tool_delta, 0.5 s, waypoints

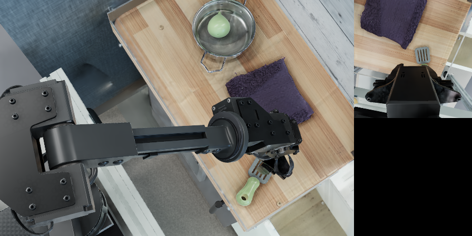R 105 697 121, 0 100 0, 74 0 -67, 33. Camera 770, 0 97 24, 100 0 0

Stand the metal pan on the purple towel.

R626382512500500514501
